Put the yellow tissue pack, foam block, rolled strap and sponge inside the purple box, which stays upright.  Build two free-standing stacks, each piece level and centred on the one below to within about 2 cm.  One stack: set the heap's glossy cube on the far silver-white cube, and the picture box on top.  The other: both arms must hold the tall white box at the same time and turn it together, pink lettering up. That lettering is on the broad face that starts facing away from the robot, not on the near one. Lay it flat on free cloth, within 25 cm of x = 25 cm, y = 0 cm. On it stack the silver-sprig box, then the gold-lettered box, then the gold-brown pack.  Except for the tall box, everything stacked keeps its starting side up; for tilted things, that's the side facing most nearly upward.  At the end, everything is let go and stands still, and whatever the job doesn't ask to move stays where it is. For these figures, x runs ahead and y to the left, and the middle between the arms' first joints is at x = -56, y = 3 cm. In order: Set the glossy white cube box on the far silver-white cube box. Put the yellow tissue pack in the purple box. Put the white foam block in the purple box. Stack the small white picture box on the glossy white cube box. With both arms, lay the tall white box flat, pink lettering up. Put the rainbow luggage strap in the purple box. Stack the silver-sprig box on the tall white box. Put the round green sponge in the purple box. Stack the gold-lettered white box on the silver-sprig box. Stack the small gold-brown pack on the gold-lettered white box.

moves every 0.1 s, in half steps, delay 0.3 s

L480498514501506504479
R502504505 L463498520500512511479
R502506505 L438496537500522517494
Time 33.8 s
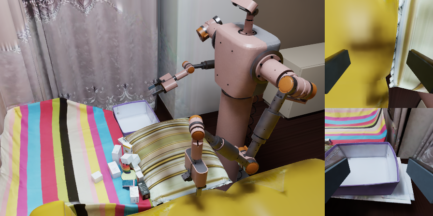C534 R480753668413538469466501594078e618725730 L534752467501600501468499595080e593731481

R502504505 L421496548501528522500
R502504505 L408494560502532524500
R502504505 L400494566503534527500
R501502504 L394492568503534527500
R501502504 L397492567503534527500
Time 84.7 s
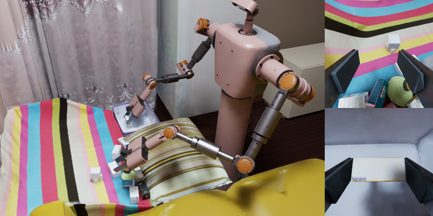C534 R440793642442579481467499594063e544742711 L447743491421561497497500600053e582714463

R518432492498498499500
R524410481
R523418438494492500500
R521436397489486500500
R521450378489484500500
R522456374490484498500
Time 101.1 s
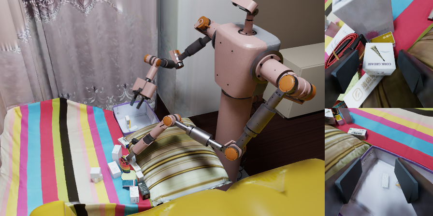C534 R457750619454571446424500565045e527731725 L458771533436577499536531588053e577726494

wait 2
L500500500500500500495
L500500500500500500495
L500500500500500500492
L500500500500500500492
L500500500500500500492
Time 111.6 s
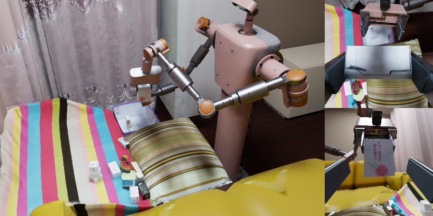C534 R475702587512443419402503483078e538742687 L477691575489586550598500522065e544668497

R501496496
hold
hold
hold
R503500480498500499500
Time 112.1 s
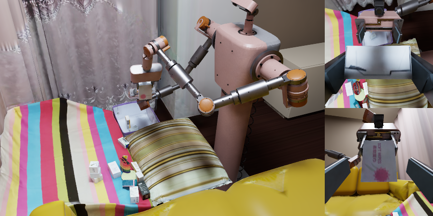C534 R475699585516437424402501479078e535740679 L478690576489586550598500521065e544666498

R507498462496500501500
R511498453
R512498449498498499500
R509498457
R509498465
R505500481
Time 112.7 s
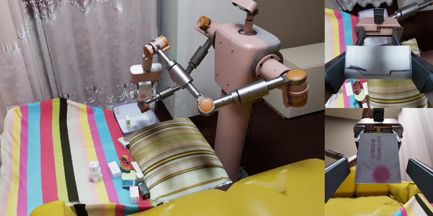C534 R477699577516436425402500479078e535739675 L478690576489586550598500521065e544666498

R500500494
hold
hold
hold
R500500500500500500495
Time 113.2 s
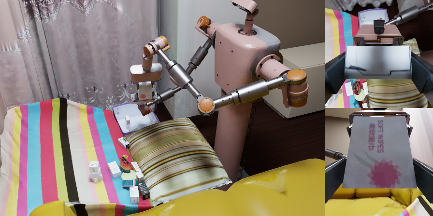C534 R478698572517435426402500478078e535738670 L478690576489586550598500521065e544666498

R500500500500500500495
R500500500500500500492
R500500500500500500492
R500500500500500500492
R500500500500500500492
R500502500500500500492
R500500500500500500495
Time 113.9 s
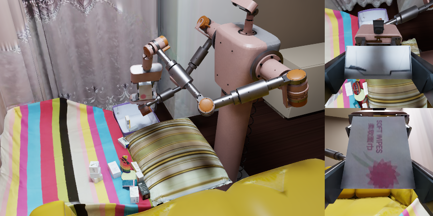C534 R478698572517435426402500478065e535738670 L478690576490586550598500521065e544666498

R500500500500500500495
R500500500500500500506
hold
hold
hold
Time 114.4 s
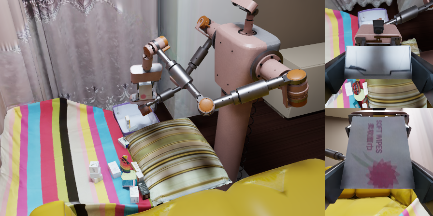C534 R478698572517435426402500478065e534738671 L478690576490586550598500521065e544667497

R500502500510500502500 L499500496511500504500
R498502499519498505500 L498500493521500506500
R496502501529498508500 L497500490529498508500
R493502502535498510500 L496502488535498510500
R494504500540498512500 L497502486540498512500
R494502500544496514500 L498504482545496512500e549592448
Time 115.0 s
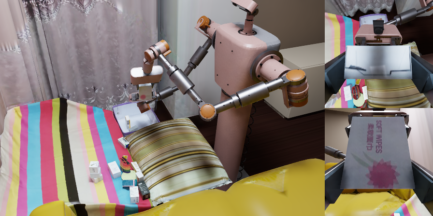C534 R477699572519443420403500478065e533738675 L477690574487581558598500521065e546673493

R494500500546496515500 L497504480546496513500e556592452
R493500502545498516500 L497506480546496513500
R491500501548498515500 L498508482546496513500
R491498501548496515500 L498508482546496513500
R491496501545496516500 L497508484546496513500
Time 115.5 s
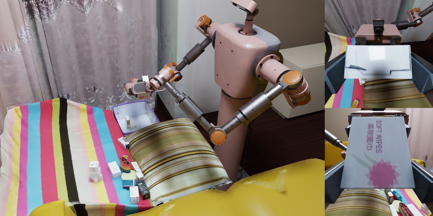C534 R475699572526484405403498474065e518731690 L476691571477547585597502525065e559698483

R491494501546496515500 L497510484547496511500e555570518
R490492498546498515500 L497508484549496511500e549560524
R491492497545498516500 L497510484546496513500
R491492497546496515500 L497510486547498511500
R491492497546496515500e450424439 L494510487547498511500
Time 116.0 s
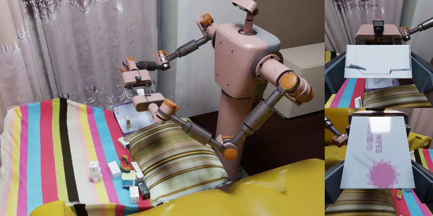C534 R473699572528528408404498471065e500715695 L476692567471504596596503529065e572718487

R491490495542498513500e465436428 L495510490543496509500e514522543
R496488492538496512500 L496510492542498509500e507512532
R496490494529498508500 L496510494530500505500
R498492495519500507500 L495504496520500503500
R499494496515498505500 L497502497518498504500
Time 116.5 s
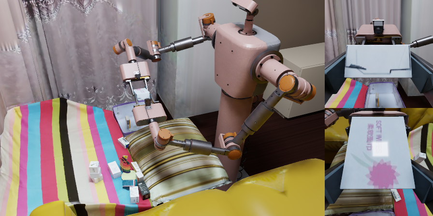C534 R471698571524565428406499467065e488698683 L475694564471463588595502533065e578727499

R498494495516498504500 L498504495518498502500e496496499
R502494494508500501500 L499504497511500500500e497496486
R504496495
hold
hold
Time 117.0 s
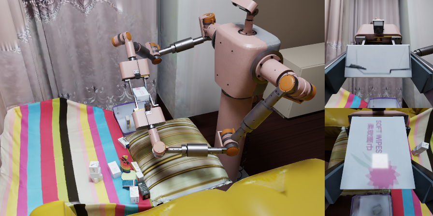C534 R471697571522577440406499466065e489694668 L475694563472448581594501534065e578727503

hold
L500498500500500500514
L500500500500500500514
L500500500500500500506
hold
hold
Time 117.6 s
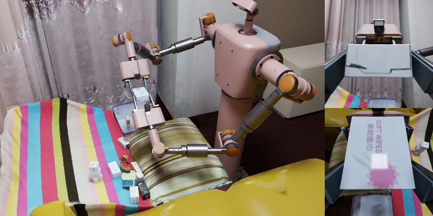C534 R471697570521577439406500466065e489694667 L474695563471448581594500534077e578726501

hold
L509500482
L516500463
L518510432492498497500
Re514510480 L518520409485496495500e535506417
R489522496500506500500e521524478 L499540408468488488500e536496396
R481542487498512499500 L482560415454484481500
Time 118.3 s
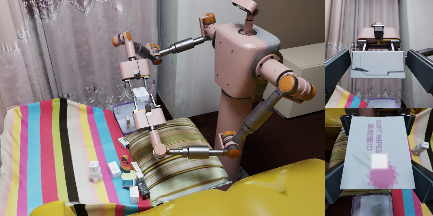C534 R471697570521577439406500466065e490695666 L476694556471450582594500533077e580727495

R468572482500518500500 L477566417449484482500
R457594478500524500500 L476564421449484482500
R450612473503528499500e540556495 L476564421447484481500
R446620472503530499500e545554489 L476564419447484481500
R448622473501530498500 L474564420449484482500e502450437
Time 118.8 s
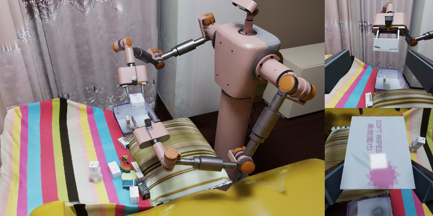C534 R464710567513576436402498478065e495702665 L472709533455488588589498546077e588723472

R449618471500530500500 L476564421450486480500e494448447
R448620473500530500500 L476562421450486480500
R449622471501530498500 L474560420447486481500
R450618473503528499500 L478556426451486482500
R452616474502528501500 L482548434457488484500
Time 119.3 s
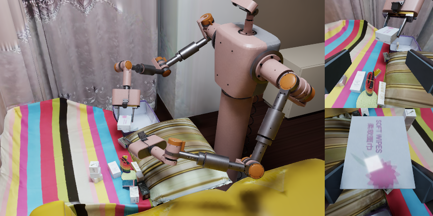C534 R448740559494576435400498507065e504713663 L466727513445537575582504557077e588710454

R460602477500524500500 L484538450468492488500e477474498
R467586479501520498500 L488530464476494491500e481486506
R481568489503512499500 L489522471481494493500
R493552495502506501500 L492520476483496494500
R498538499 L496512488491498497500
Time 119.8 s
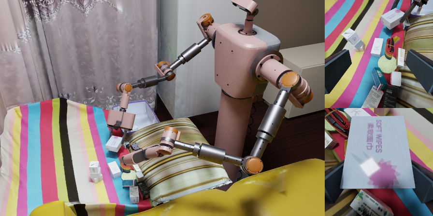C534 R436766554480576438404499529065e509716658 L461738497446565553577514562077e583699449

R500530500
R500516500
R500504500
hold
hold
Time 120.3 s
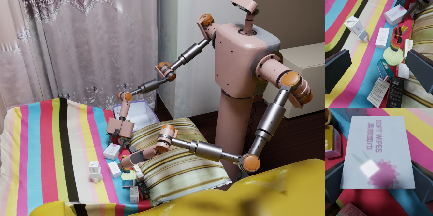C534 R434777553477577440406498534065e511716655 L460741493447572545576517563077e581697449

hold
R500500500500500500514
R500500500500500500514
hold
hold
hold
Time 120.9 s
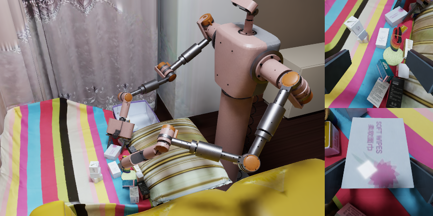C534 R434778553477577440406498534078e511715655 L460741494447572545576517563077e581697449

hold
R500478494
R500454487
R526446465491480514500
R550448446482460525500
R563462444480458525500
R563472450482460525500
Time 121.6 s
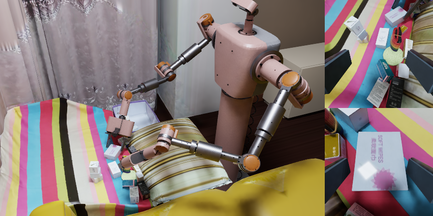C534 R435768548477573436404494528078e511716655 L460741494447572545576517563077e581697449

R552480455484468520500
R542486460486474514500
R522500468493486508500
R505512474
R499510485e490488492
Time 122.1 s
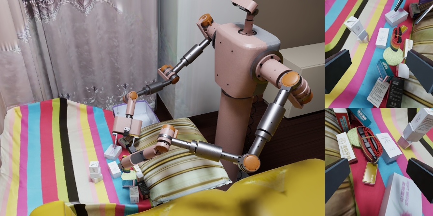C534 R450761535488559420404474495078e516720655 L460741494447572545576517563077e581697449

R499502496e491494501
hold
hold
hold
hold
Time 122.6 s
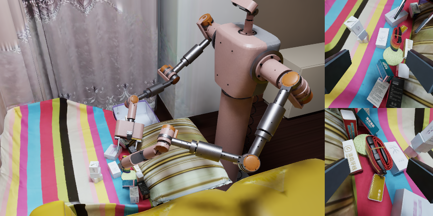C534 R453763531490558419404474494078e515718652 L460741494447572545576517563077e581697449

R496506492506496502479
R493512485513490505479
R491520471511492504495
R495524462506496502500
R496522469
R499520474
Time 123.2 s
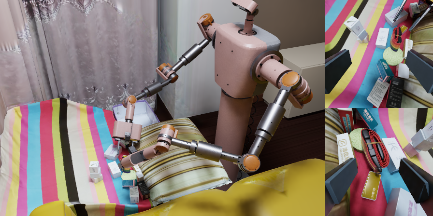C534 R450765530491562422405472489057e513714649 L460741494447572545576517563077e581697449

R501512485
R501500496
hold
hold
hold
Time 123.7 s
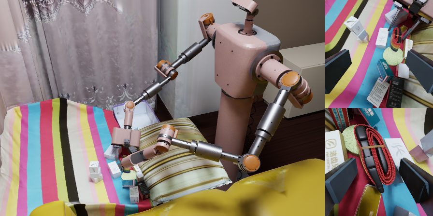C534 R450770524492564424405472487057e512704638 L460741494447572545576517563077e581697449

hold
R501500498500500500495
R500500500500500500495
R500500500500500500492
R498500499500500500492
R500500500500500500492
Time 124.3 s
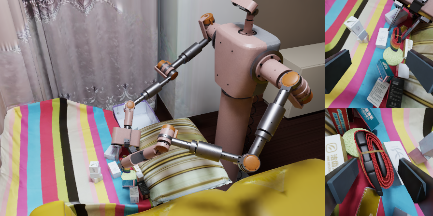C534 R450769523491564423405472487053e512704638 L460741494447572545576517563077e581697449

R500500500500500500492
R500500500500500500492
R500498500500500500492
R500500500500500500492
R500500500500500500492
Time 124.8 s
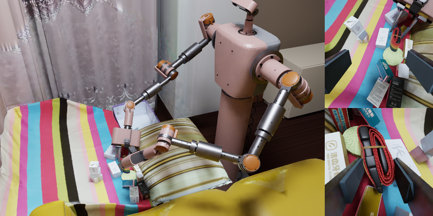C534 R450770524492564424405472487036e512704638 L460741494447572545576517563077e581697449

R500500500500500500492
R500500500500500500492
R500500500500500500495
R500500500500500500495
R500500500500500500506
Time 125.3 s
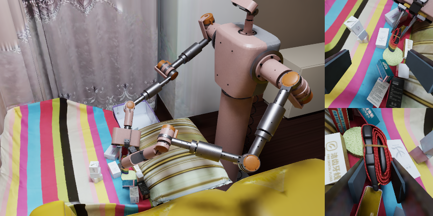C534 R450770523492564424405472487029e512704638 L460741494447572545576517563077e581697449

hold
hold
hold
R500478500
R500456500
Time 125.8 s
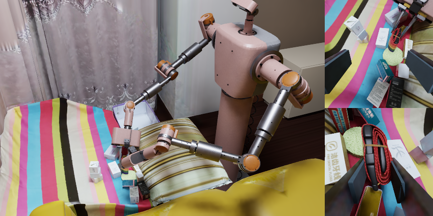C534 R450770523492564424405472487029e512706641 L460741494447572545576517563077e581697449

R502438537503510499500
R506428570506524496500
R508432601511530498500
R512446619513536494500
R512462630513540494500
R511472634513542494500
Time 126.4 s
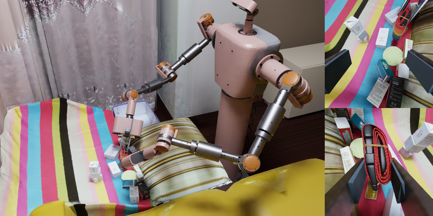C534 R452754535483568428402479503029e513716654 L460741494447572545576517563077e581697449

R512498636514542492500
R512512636514544492500
R515518635512544491500
R515520633512544490500
R515522635515544488500
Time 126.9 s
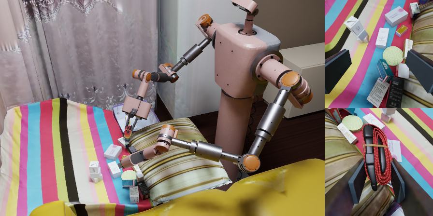C534 R455750570464577448410485540028e517728673 L460741494447572545576517563077e581697449

R515522635514544490500
R513522633512544490500
R513528633512544490500
R514548626512542490500
R514564620512540490500
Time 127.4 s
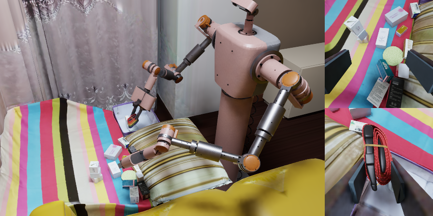C534 R459756605457586474432487572028e525735685 L460741494447572545576517563077e581697449

R515578612510536491500
R514586607510534491500
R512588590510528491500
R509584569506522494500
R505576538503512497500
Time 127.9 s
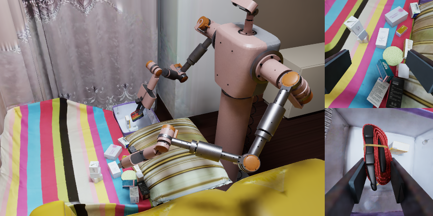C534 R462773636460592498461485591028e534740696 L460741494447572545576517563077e581697449

R505570515
R503550503
R502534501
R502516501
R502506501
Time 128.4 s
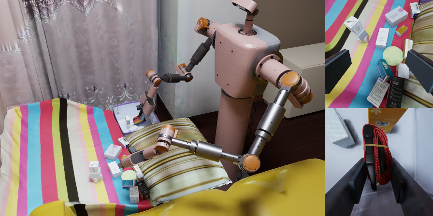C534 R463792646463593506470482594028e542743702 L460741494447572545576517563077e581697449

hold
hold
R500500500500502500528 L492514510500502500495
R498498499500502500528 L483528517500502500495
R500478500500500500511 L468552535502500501492
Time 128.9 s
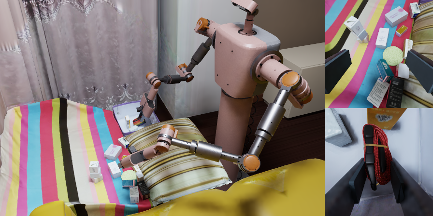C534 R463793646463593506471482594028e543743702 L460741494447572545576517563077e580697450

R500460500 L458570551502500501492
R496430492497494503500 L457576554503500499494
R495406485494490504500 L457572553
R488404464483476511500 L465560545
R481412442474464518500 L470548536
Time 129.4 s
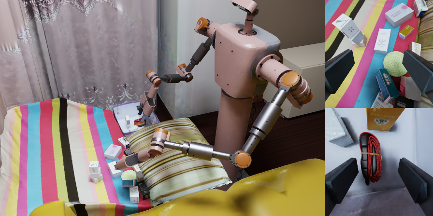C534 R464786645463593505469483594055e541743702 L451754503447571546576517562066e574700459

R481420436471460521500 L478534524
R483426436471458521500 L486520516
R484432443472462518500 L493508508
R486440450476466515500
R489452460481474512500
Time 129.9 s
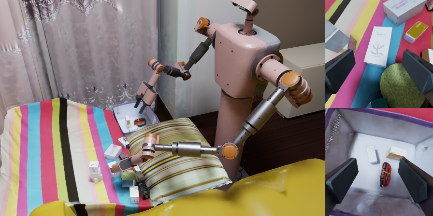C534 R460763630453584472442495581055e538741706 L445766511447571546576516562066e566702471

R491462467483480511500
R493474478489486507500
R495482485492490504500
R496490492497494503500
hold
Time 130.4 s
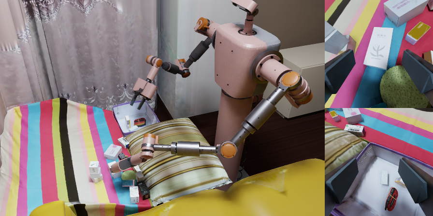C534 R457750619454571447425500566055e538740712 L444767511447571546576516563066e566702472

hold
hold
L493512508499500497500
L486524516
L480530520
L477532522
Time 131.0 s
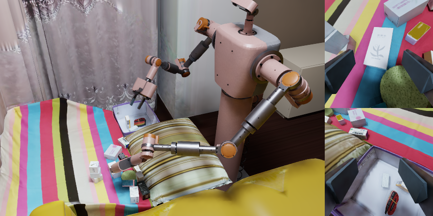C534 R457750619455570445423500564055e538739713 L444768511448572546576516563066e564701474

L483528517
L486522514
L491510507
L497502503
hold
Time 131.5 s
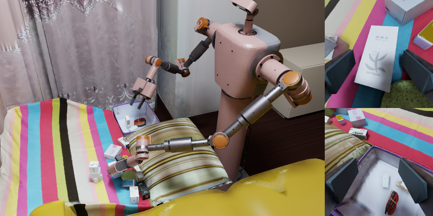C534 R457750619455570445423500564055e538739713 L439775516448572546577516562066e558698483

hold
hold
L500500500498502499495
L500500500498502499495
L500498500500500500492
L502500501500500500495
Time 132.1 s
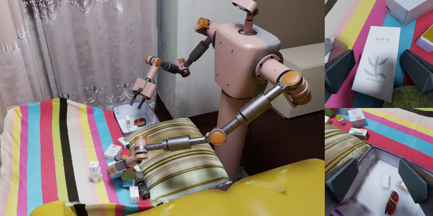C534 R457750619455570445423500564055e538739713 L439775516448572546577516562063e556696486

L502500501500500500492
L500500500500500500495
L501500498500500500492
L500500500500500500492
L500500500500500500492
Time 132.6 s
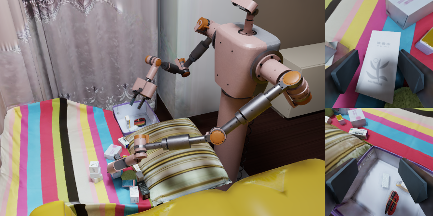C534 R457750619455570445423500564055e538739713 L438774517448572546577516562052e556696486

L500500500500500500492
L500502500500500500492
L500500500500500500495
L500500500500500500495
L500502500500500500506
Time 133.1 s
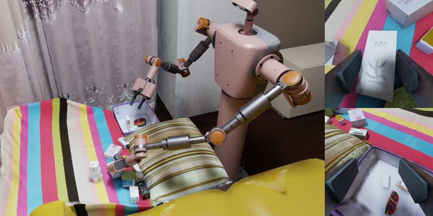C534 R457750619455570445423500564055e538739713 L438774517448572546577516562045e556696486

hold
hold
hold
L487486502
L471470504
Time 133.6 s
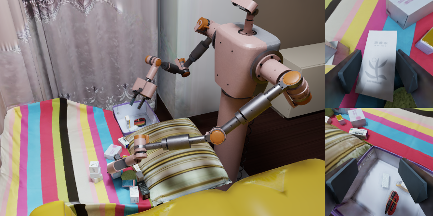C534 R457750619455570445423500564055e538739713 L438774517448572546577516562045e555694486

L469434521500496500500
L476410538503492497500
L489426577499492504500
L497444601499484504500
L506478613498486506500
L503502614498488506500
